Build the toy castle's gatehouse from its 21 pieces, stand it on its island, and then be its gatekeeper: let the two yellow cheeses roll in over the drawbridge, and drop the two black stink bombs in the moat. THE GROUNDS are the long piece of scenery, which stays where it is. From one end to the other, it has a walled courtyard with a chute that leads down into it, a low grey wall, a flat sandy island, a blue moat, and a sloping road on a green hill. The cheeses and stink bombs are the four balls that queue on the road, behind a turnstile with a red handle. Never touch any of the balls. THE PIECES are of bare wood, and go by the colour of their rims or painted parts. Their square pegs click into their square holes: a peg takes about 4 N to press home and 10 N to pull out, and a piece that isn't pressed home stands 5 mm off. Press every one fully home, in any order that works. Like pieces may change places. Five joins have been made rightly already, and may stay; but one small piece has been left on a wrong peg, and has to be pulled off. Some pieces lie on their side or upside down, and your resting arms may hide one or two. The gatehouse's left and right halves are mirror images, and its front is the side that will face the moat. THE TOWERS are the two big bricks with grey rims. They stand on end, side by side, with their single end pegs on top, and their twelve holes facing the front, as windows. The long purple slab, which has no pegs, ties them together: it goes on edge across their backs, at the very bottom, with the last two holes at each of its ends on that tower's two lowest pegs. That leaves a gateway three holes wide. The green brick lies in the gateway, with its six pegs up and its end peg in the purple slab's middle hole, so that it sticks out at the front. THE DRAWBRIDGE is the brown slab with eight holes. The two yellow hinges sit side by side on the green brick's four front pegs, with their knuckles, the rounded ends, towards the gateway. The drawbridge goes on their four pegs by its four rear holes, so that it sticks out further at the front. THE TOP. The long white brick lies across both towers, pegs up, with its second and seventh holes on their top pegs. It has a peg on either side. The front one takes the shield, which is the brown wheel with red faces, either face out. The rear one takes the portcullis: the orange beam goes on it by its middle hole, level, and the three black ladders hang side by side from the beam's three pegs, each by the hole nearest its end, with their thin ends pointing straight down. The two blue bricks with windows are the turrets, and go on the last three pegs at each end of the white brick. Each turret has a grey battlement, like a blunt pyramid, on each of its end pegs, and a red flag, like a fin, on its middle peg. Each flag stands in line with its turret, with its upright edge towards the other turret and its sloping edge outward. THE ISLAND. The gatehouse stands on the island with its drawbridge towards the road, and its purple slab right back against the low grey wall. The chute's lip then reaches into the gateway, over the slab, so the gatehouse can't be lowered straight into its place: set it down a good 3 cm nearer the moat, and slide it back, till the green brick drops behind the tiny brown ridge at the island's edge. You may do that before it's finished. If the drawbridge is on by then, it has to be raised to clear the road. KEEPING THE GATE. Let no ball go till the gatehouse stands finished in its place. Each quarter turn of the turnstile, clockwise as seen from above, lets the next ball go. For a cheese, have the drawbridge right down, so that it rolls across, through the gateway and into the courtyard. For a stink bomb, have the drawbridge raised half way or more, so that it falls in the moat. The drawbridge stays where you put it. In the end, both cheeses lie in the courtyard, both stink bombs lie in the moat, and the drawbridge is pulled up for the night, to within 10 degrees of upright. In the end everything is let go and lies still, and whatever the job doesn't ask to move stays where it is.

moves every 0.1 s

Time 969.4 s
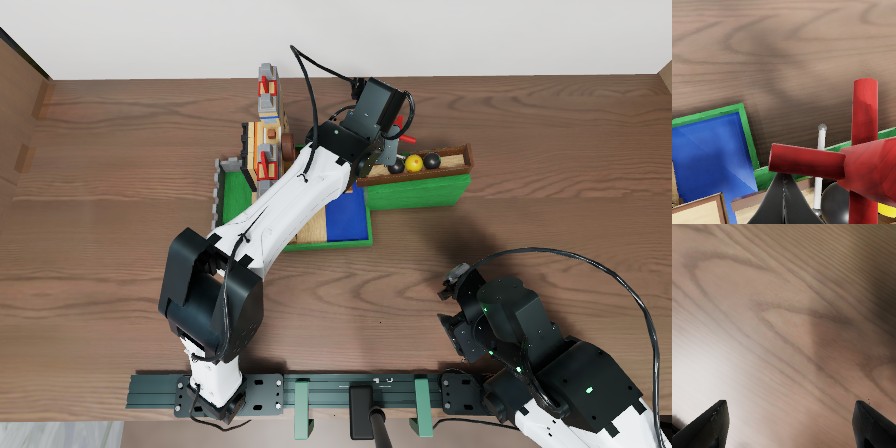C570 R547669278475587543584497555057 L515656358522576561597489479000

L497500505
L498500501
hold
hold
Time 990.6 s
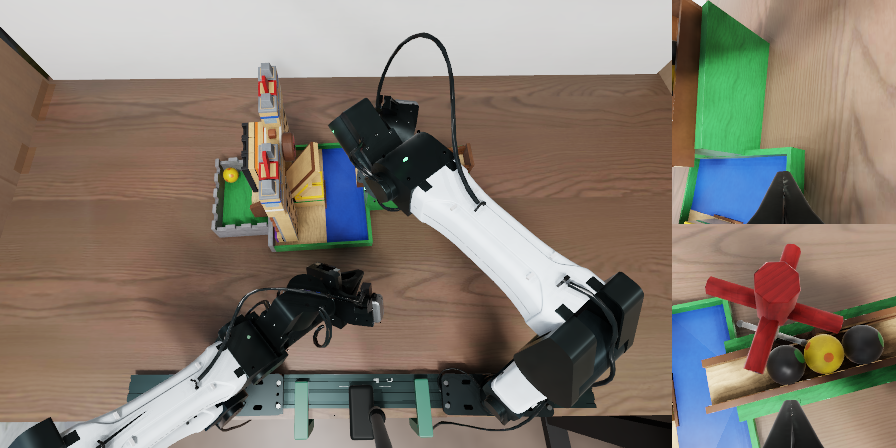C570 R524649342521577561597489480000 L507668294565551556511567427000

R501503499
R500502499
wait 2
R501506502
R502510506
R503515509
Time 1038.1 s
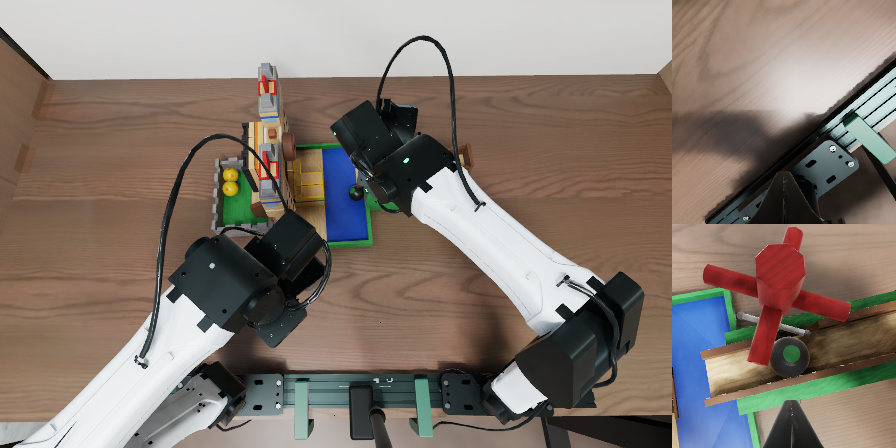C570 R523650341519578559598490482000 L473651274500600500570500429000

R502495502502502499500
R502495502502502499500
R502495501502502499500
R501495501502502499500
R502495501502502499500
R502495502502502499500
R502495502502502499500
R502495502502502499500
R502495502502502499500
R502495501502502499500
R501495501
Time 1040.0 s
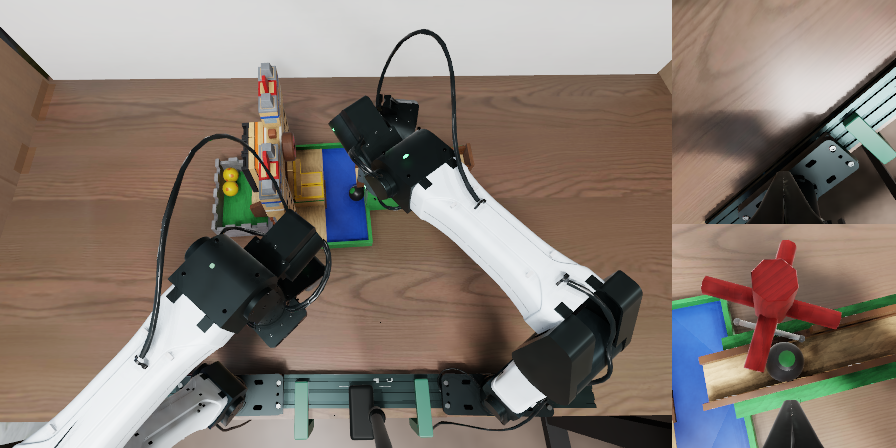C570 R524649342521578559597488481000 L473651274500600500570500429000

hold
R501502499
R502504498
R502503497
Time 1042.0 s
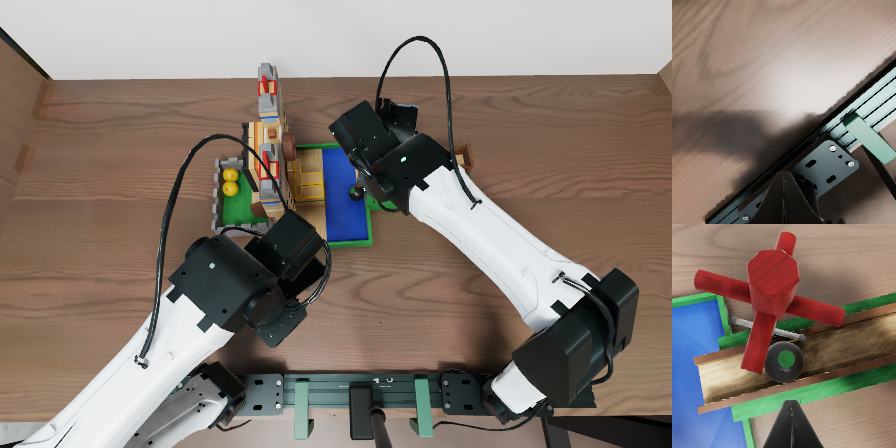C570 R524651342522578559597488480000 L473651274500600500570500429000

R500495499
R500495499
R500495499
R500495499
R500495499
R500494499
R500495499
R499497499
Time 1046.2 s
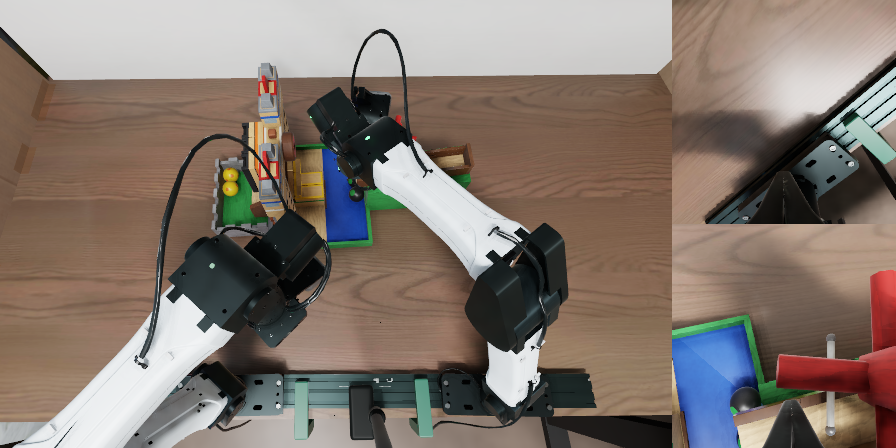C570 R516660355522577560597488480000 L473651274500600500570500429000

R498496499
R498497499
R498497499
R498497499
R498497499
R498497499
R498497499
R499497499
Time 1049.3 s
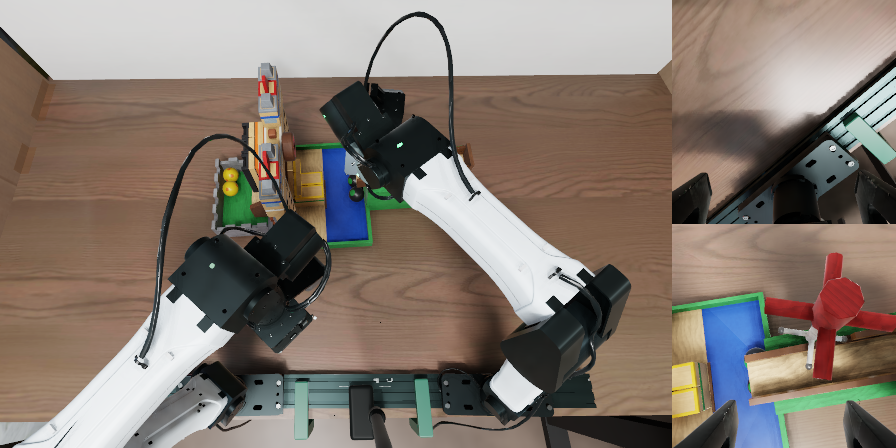C570 R518645344508581559599497489056 L473651274500600500570500429070

R525506479492476508521
R520511477493473508506
R516512475496472508500
R515511474498471508500
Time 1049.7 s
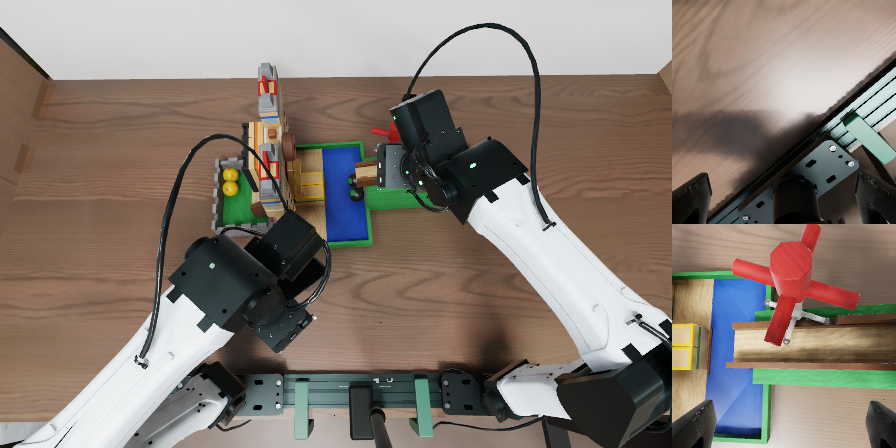C570 R527646338487582556599508510069 L473651274500600500570500429070

R512510472501471507500
R510510472504471507500
R508510471506471507500
R507511471508471506500
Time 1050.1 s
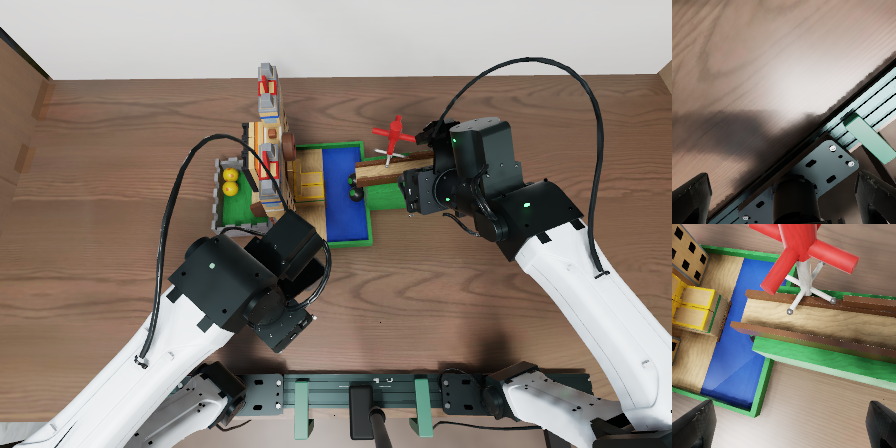C570 R533647330467576557593515533069 L473651274500600500570500429070

R505511470510472506500
R503512469512473505500
R502512469513474504500
R501512470514475504500
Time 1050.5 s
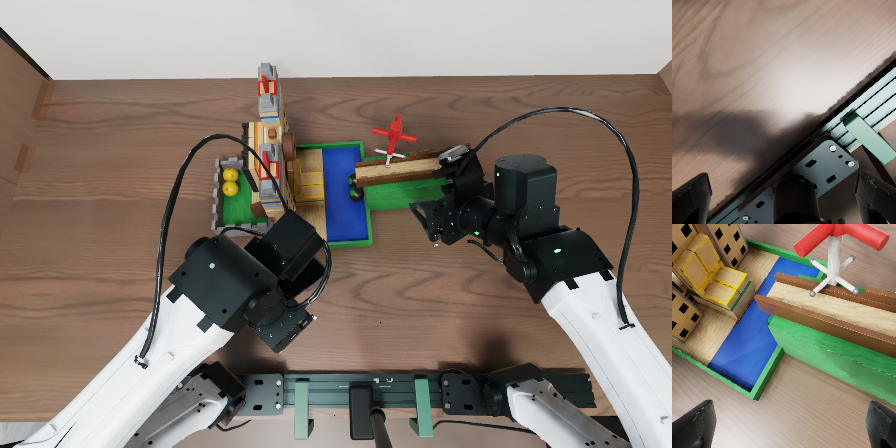C570 R536649322451565558583514555069 L473651274500600500570500429070

R499510478510481502500
R497510479509483502500
R498509482509485502500
R500511481508486501500
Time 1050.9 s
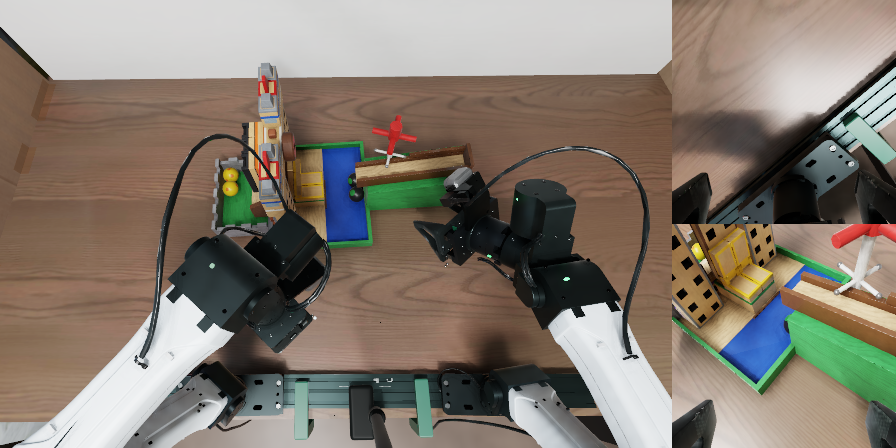C570 R537651316441556558574509567069 L473651274500600500570500429070

R499508487506489501500
R498508489505490501500
R499508489505491501500
R500510488505492501500
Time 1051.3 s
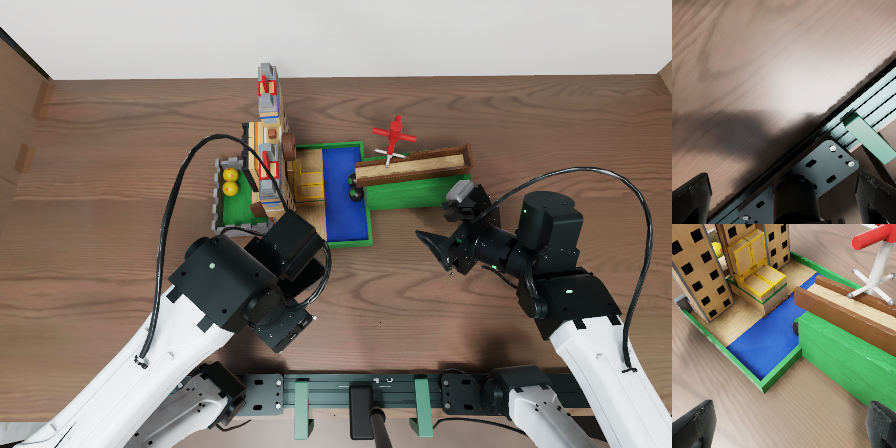C570 R537652313436552557569504572069 L473651274500600500570500429070

R500509489505492500500
R499509490504493500500
R500509490504493500500
R500508492503494501500
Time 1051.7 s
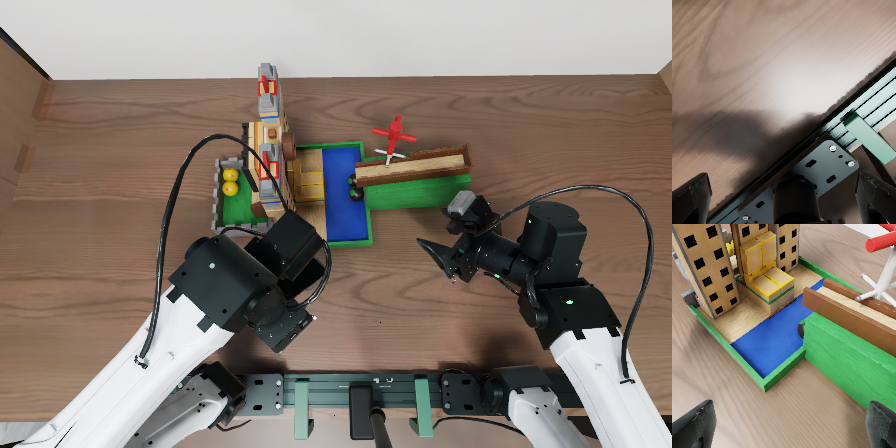C570 R537652310434548557565500576069 L473651274500600500570500429070

R500507494501496501500
R499507496500496500500
R499507497
R500507498
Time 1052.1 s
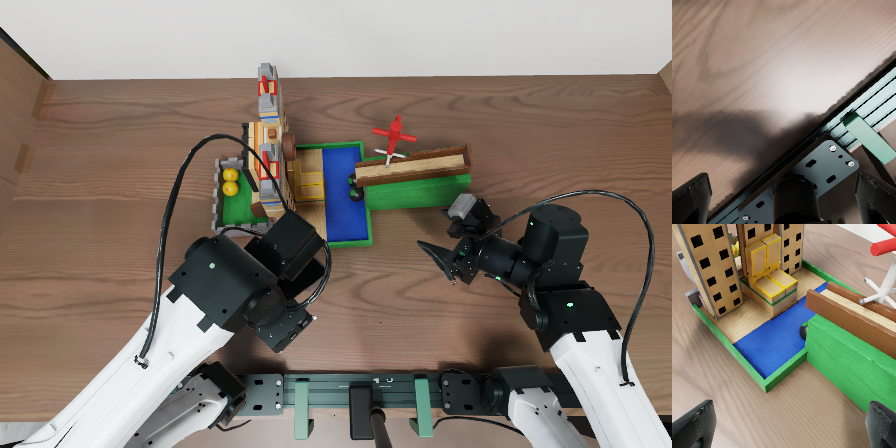C570 R537652310433547557564499577069 L473651274500600500570500429070

R500507498
R500507498
R500507498
R500507498
R500507498
R500507498
R500507498
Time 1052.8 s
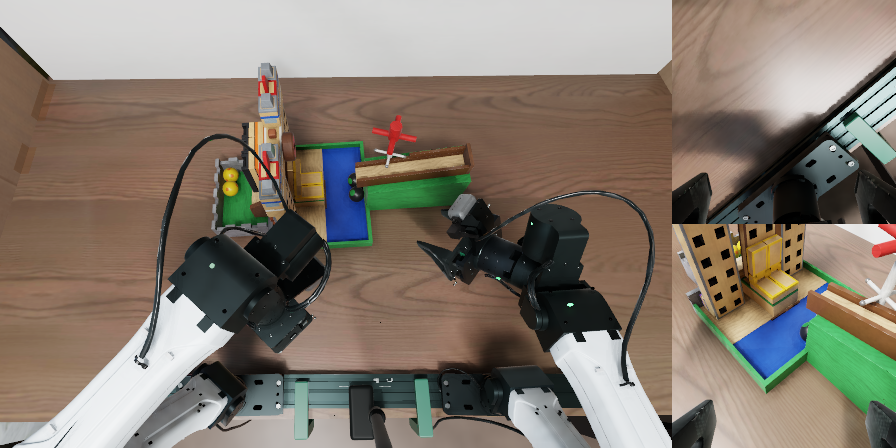C570 R537652310432547556563498577069 L473651274500600500570500429070

R500507498
R500507498
R500505499
R500502500
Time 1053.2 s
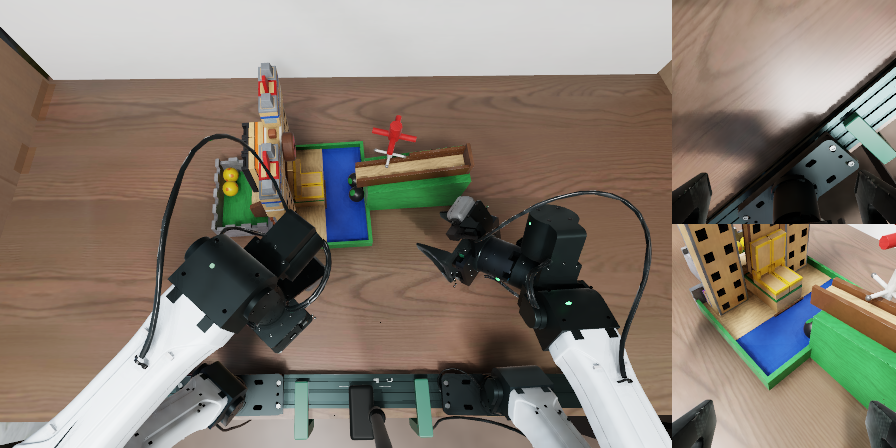C570 R537654309431548555562499578069 L473651274500600500570500429070

hold
hold
hold
R499507498498500499460 L495500504
R497512497496499497460 L490500508
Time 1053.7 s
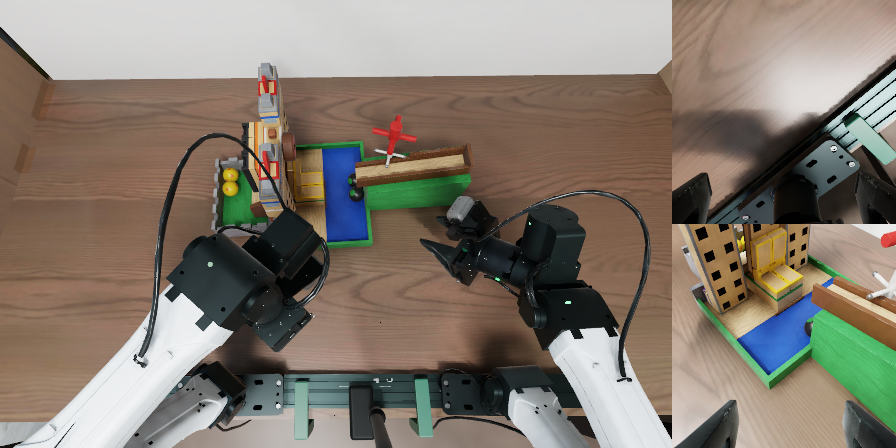C570 R537654309431548554562500578039 L472651275500600500572500430070

R492520496495497493460 L481500512
R487525497495495489470 L475500515500503500500
R483526500498492485483 L467500515500505500500
R482525504501492483500 L463499514500507500500
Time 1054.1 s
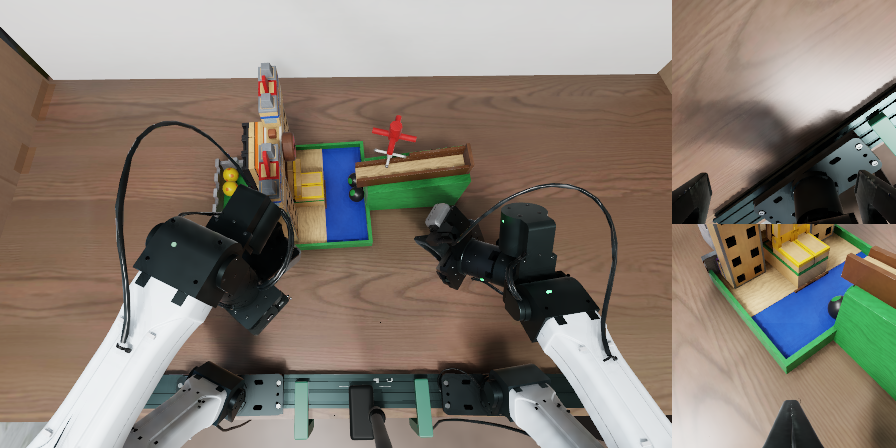C570 R531663307432558544555501584000 L462651280500600500575500434070

R486516507504493485500 L470499510500508500500
R484509512508493485500 L469500507500509500500
R479505516512492485500 L466500505500508500500
R481500516512493488500 L470500504500508500500
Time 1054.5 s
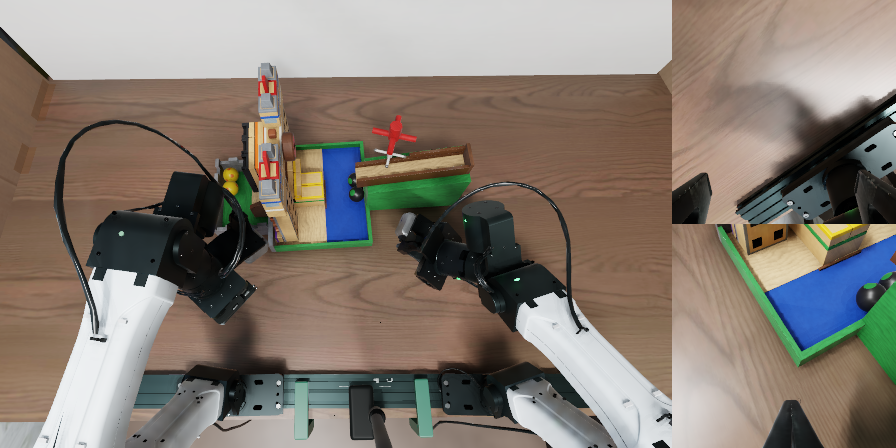C570 R525671307436567538544492589000 L450651283500600500575500434070

R478502517513492487500 L472500501500509500500
R473502519515490486500 L470500499500508500500
R465504519517488485500 L472500498500507500500
R463505519518488485500 L476500497500508500500
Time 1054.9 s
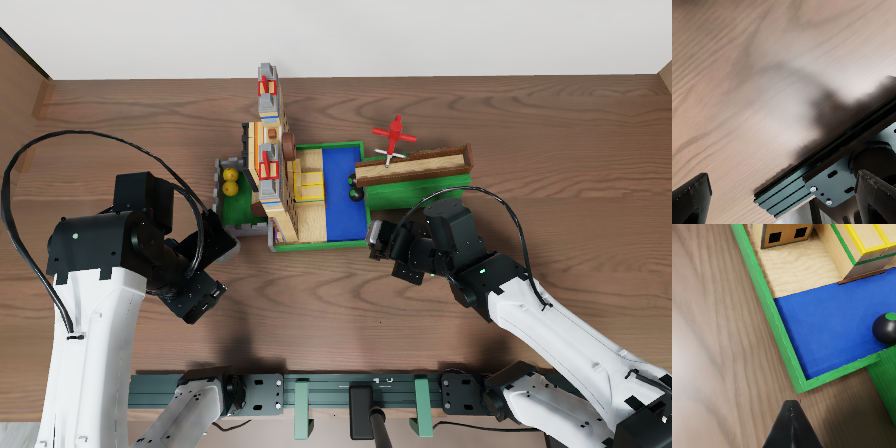C570 R515676309439571536529477593000 L440651283500600500575500433070

R461505519519489485500 L487500498500508500500
R461505519520490486500 L495499499500507500500
R472500517516494490500 L500499500500505500500
R472499516516495491500 L500499500500503500500
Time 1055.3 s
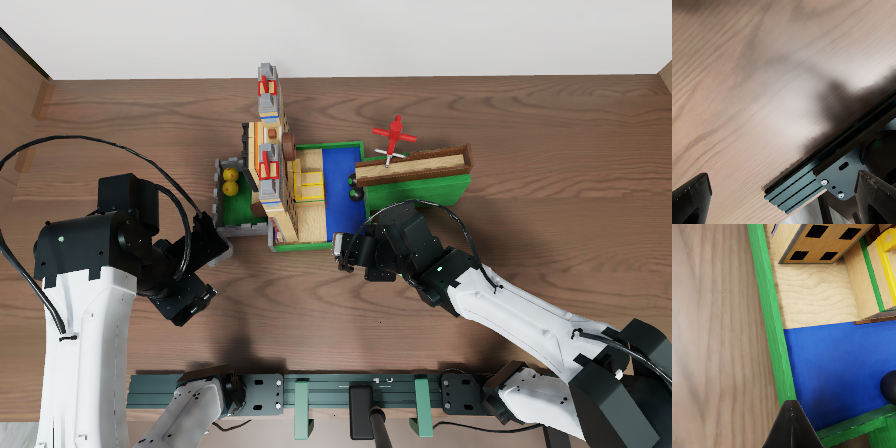C570 R504681311443573538513462592000 L438651283500600500572500430070

R466499517518495491500
R467498515516495492500
R469500515516497492500
R470497518517498494500
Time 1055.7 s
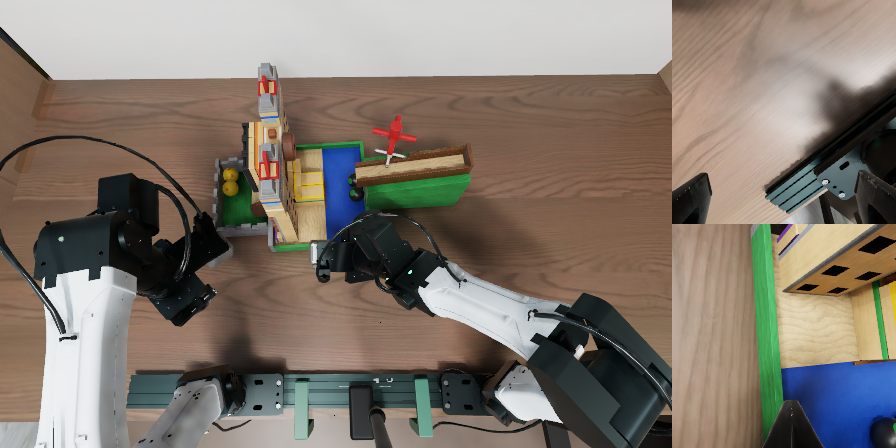C570 R494684312445572543502450587000 L438651283500600500571500430070

R469497517517498495500
R479495514513500496500
R484494516511502497500
R484491519511503498500
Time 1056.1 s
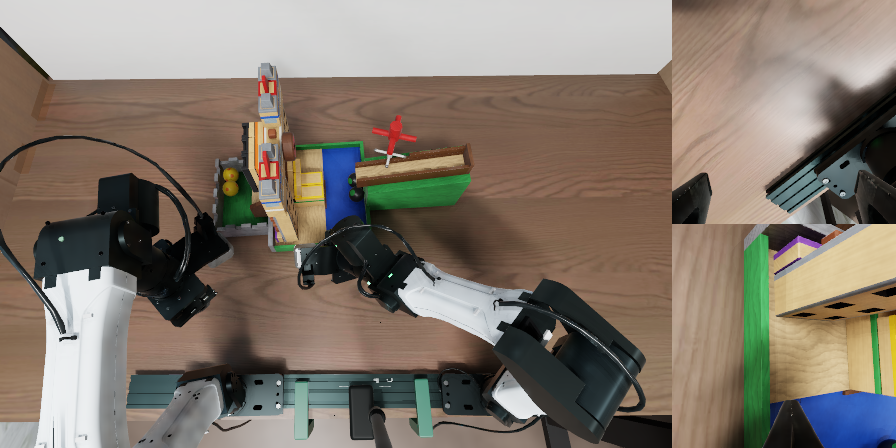C570 R488686315447570548497442581000 L438651283500600499570500429070

R483491520511503499500
R484492518510503499500
R487491515508503499500
R488492514507503499500
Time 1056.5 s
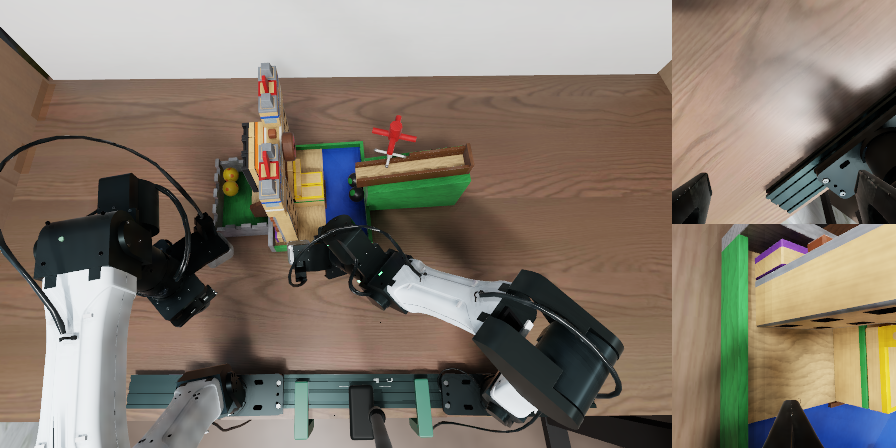C570 R486687318449568552497437578000 L438651283500600499570500429070

R488491515506503500500
R488493515505503501500
R488493514505503501500
R490491512505503501500
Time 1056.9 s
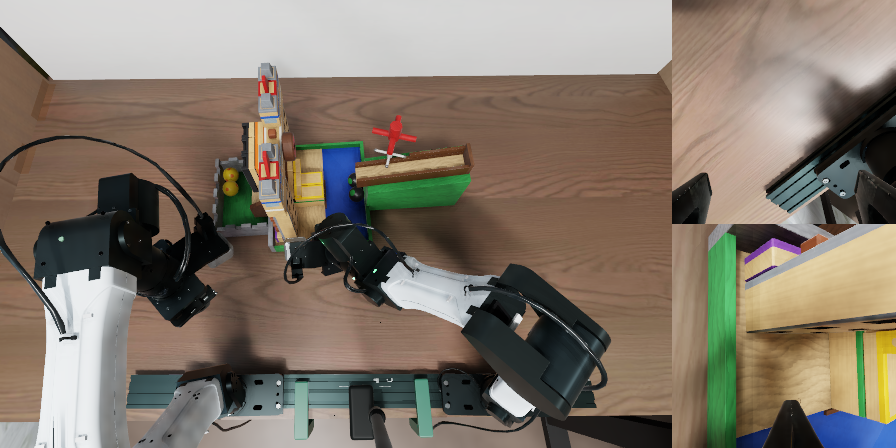C570 R485689320450568554497436577000 L438651283500600499570500429070

R492490510505503501500
R492489509505502502500
R492489508504502502500
R492490507504502501500
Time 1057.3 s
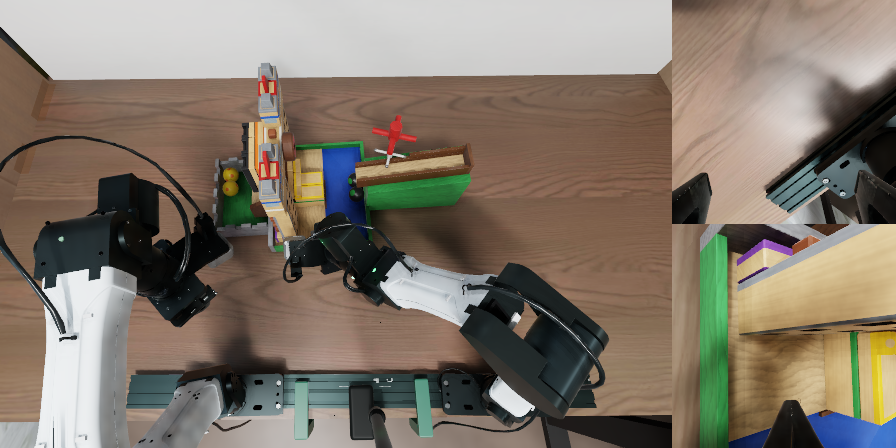C570 R484688321450567555497435576000 L438651283500600499570500429070

R493491507503502501500
R493491507503502501500
R493491507503502501500
R493491507503502501500
R493491507503502501500
R494493505503502501500
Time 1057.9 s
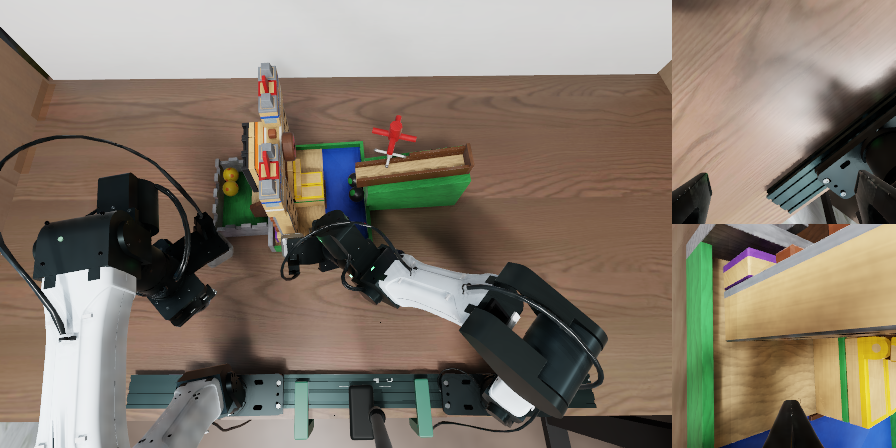C570 R483686322450565557499434575000 L438651283500600500570500429070

R497497502
R498499501
R499499501
R498498501
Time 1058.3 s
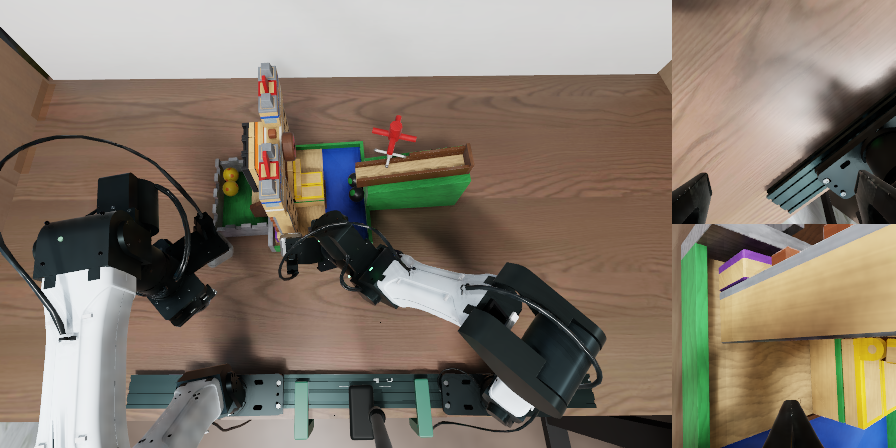C570 R483686322450565557499433574000 L438651283500600500570500429070

R498498501
R498498501
R498498501
R498498501
R498498501
R498499500
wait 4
R497503503
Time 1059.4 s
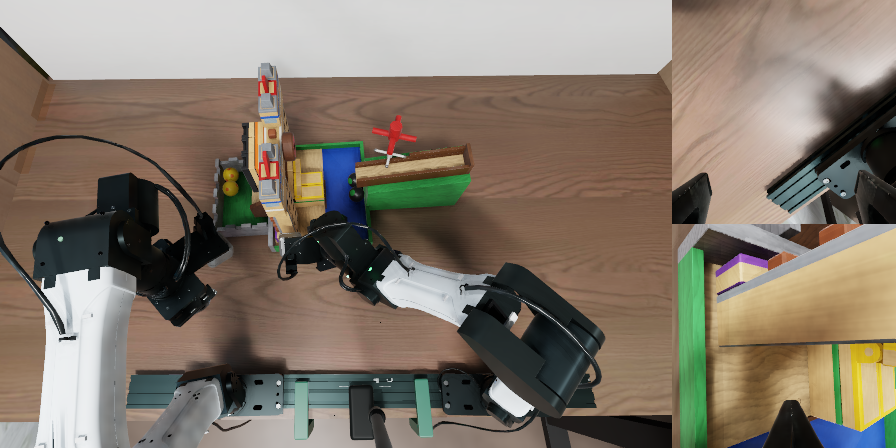C570 R482686322450564558499433574000 L438651283500600500570500429070

R495506506
R492510509
R491512510
R492510510
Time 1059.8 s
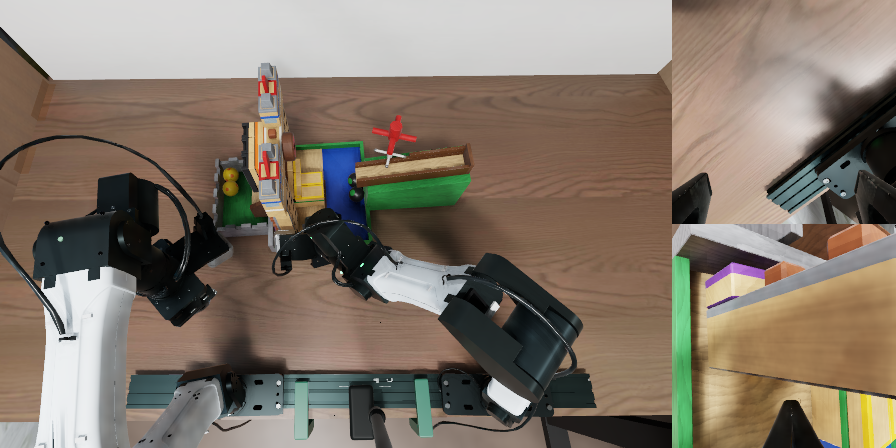C570 R479689325450564558499433574000 L438651283500600500570500429070

R494508508
R493503505
R492501503
R491500501
